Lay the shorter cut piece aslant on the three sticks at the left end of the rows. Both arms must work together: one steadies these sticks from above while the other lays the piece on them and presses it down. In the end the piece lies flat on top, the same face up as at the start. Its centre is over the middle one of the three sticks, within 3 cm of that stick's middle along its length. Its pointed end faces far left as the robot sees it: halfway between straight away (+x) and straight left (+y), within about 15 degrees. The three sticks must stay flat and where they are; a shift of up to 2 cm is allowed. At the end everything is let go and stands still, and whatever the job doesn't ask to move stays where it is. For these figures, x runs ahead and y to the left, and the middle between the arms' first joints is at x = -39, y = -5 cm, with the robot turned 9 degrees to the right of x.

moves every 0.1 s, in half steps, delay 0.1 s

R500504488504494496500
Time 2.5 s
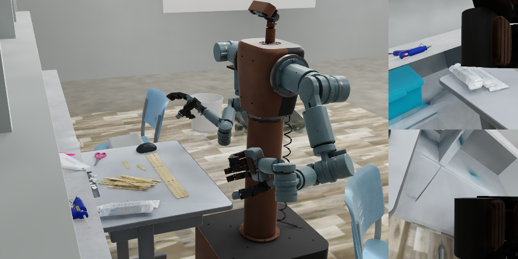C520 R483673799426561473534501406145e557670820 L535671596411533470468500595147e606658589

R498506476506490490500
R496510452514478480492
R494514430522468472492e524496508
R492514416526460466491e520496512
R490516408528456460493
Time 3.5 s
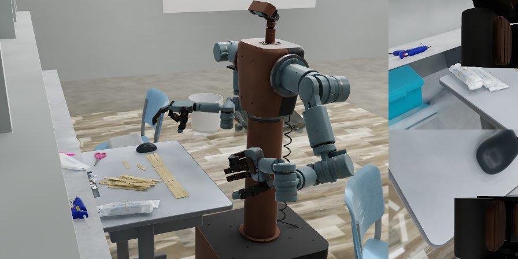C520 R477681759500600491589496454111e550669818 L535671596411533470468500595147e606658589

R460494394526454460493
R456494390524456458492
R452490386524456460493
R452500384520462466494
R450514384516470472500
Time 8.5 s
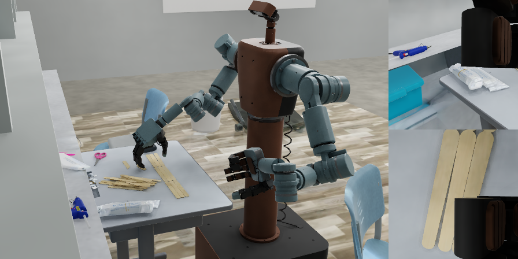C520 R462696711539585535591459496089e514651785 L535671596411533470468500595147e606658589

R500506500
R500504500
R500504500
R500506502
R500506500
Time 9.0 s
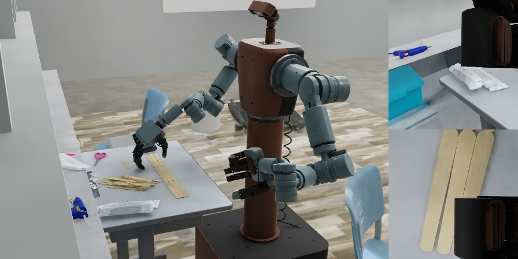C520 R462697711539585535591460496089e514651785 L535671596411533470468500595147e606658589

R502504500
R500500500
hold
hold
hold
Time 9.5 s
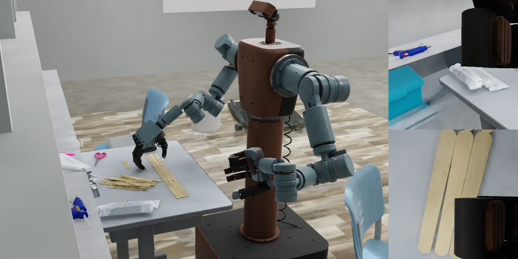C520 R462697711539585534591460497089e514651785 L535671596411533470468500595147e606658589

hold
R502502502
R502504502
R498502510
R492500522
R484502544
R476502562
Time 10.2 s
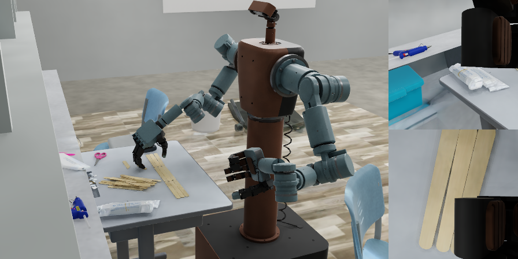C520 R460697715538586535592460498088e514653790 L535671596411533470468500595147e606658589

R470502570
R464500570
R462500570
R460500568
R460500568
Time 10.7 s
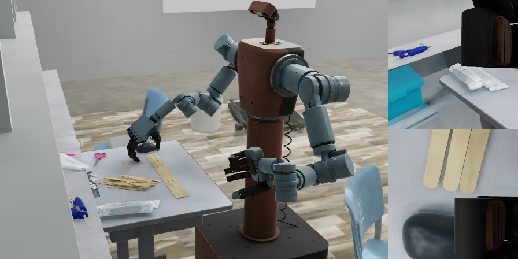C520 R451698734539585535591460497087e510656805 L535671596411533470468500595147e606658589

R460502570
R460502570
R460500570
R462500570
R462500570
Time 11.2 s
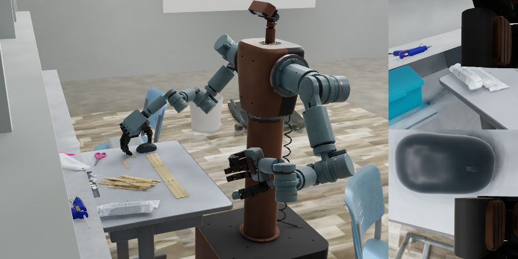C520 R440698752539586535592460498087e508655819 L535671596411533470468500595147e606658589

R464500568
R468500566
R478498548e490482542
R486500532e488482532
R490500516
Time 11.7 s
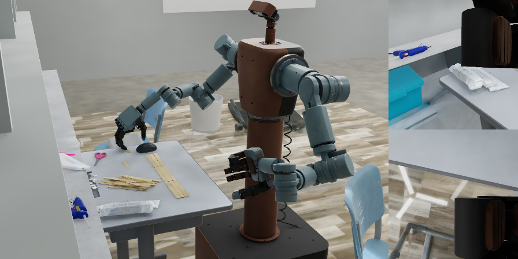C520 R433698767539585534591460497087e506652829 L535671596411533470468500595147e606658589

R496500504
hold
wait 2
R500492500
R500486500
R500482500
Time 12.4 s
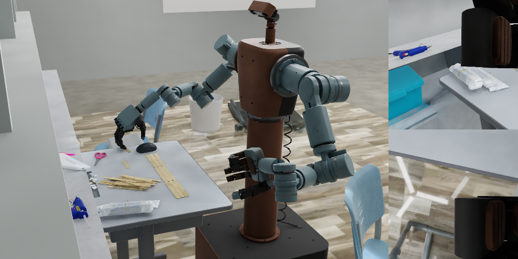C520 R433697768539585535591459497088e506652830 L535671596411533470468500595147e606658589

R500480500
R518486500496524500512
R538492498492548498512e518524472
R544496494494552498518e518524460
R540496494492552498514
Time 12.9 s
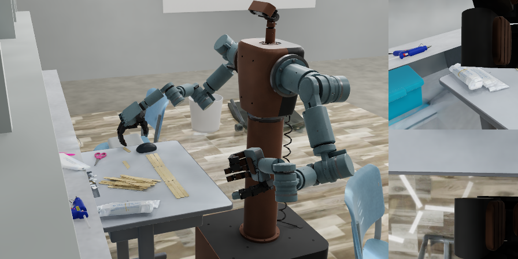C520 R438693768547586521587458475101e507653827 L535671596411533470468500595147e606658589

R534496492492550498517
R530496492494548498513
R520502492496532500509
R510508494498516500505
R504508498498506498500
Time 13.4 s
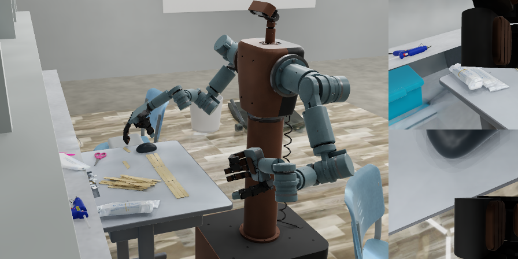C520 R445693767551586494570455445124e510657815 L535671596411533470468500595147e606658589

R500506500
hold
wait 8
R500502500
R500504500
R500504500
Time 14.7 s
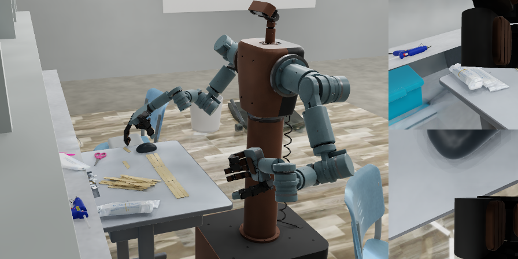C520 R446695767552585494569454444124e511658814 L535671596411533470468500595147e606658589

R500504500
R500506500
hold
hold
R500504500
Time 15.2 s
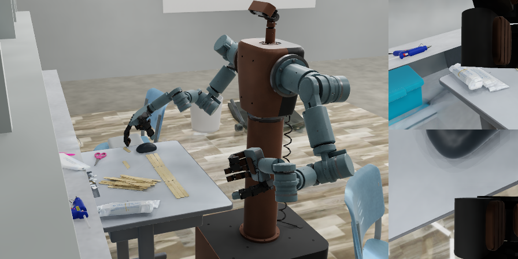C520 R446696767552585494569454444124e511658815 L535671596411533470468500595147e606658589

R500506500
R500504500
R500504500
R500506500
R500500500
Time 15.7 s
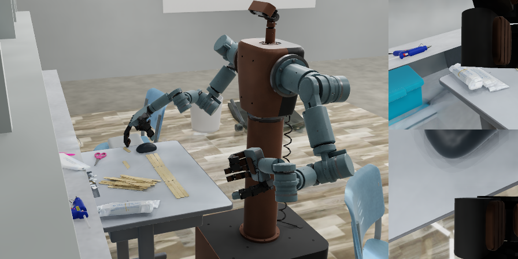C520 R445696767551586494569454444124e511658815 L535671596411533470468500595147e606658589

R500500500
R500500500
R500496500
R500496500
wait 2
R498500498
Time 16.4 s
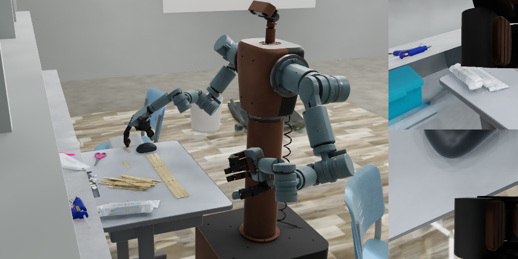C520 R445696767552585494569454445124e511658815 L535671596411533470468500595147e606658589

R494502494
R486502494500494500500
R480502498500488500500
R476502502500480500500
R476500504500474500500
R476498508500468502500
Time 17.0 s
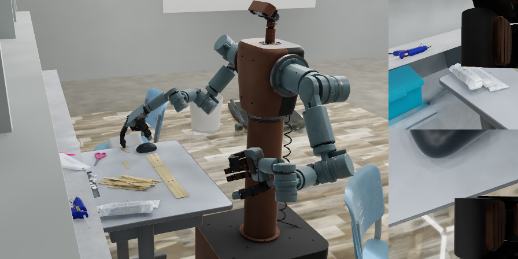C520 R441696767552585501576454453123e509657817 L535671596411533470468500595147e606658589

R476500510498462500500
R476502512500462500500
R500500500500500500500
R500500500500500500500
R500496504
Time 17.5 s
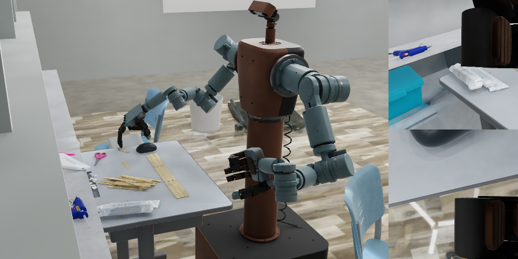C520 R439696768551586507580456460127e509656821 L535671596411533470468500595147e606658589

hold
hold
hold
R502500498500498500500
R504500498498496498500
R504500498498496498500
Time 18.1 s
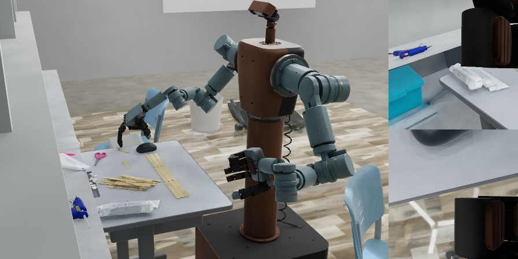C520 R439695768551586507580455461127e509656822 L535671596411533470468500595147e606658589

R504500498498496500500
R504500498498494500500
hold
hold
R500504498
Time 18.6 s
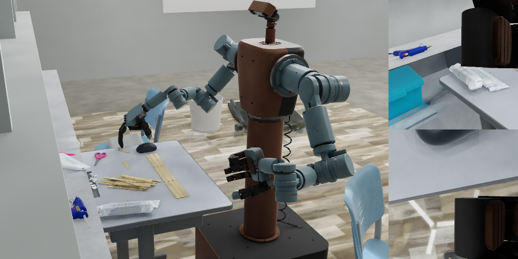C520 R440695768551586508581455464127e509656823 L535671596411533470468500595147e606658589

R500506498
R500504500
R502504500
hold
R500502500
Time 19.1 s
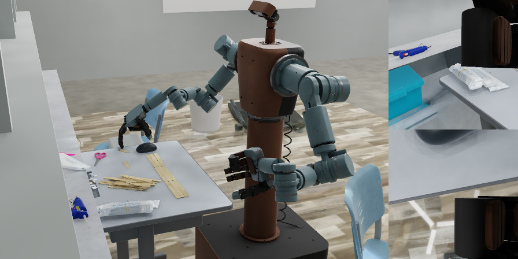C520 R440696768551586508581455464127e509656823 L535671596411533470468500595147e606658589

R500504500
R500506500
R500500500
R500500500
R500500500
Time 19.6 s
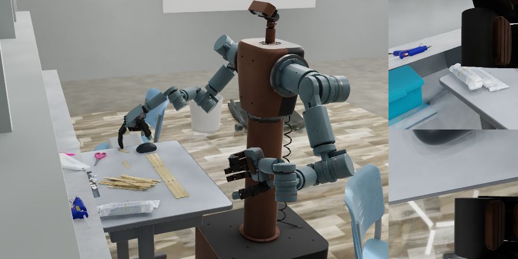C520 R440697768551586508582455464127e509656823 L535671596411533470468500595147e606658589

R500496500
R500496502
hold
hold
R500500496
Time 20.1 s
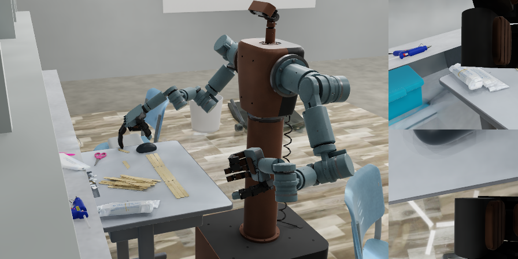C520 R440696768551586508582455464127e509656823 L535671596411533470468500595147e606658589

R498500496
R498500496
hold
R498500498
R496500498500496500500
R498500496
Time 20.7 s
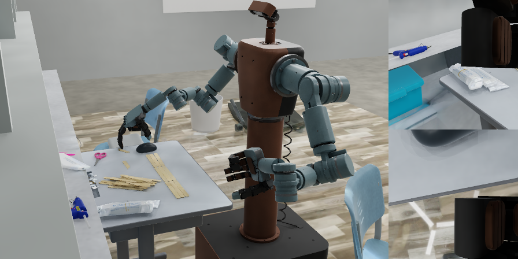C520 R439696767551586509582455465126e509656823 L535671596411533470468500595147e606658589

R498500498500496500500
R496502498
R496502498500496500500
hold
R498500500498496500500
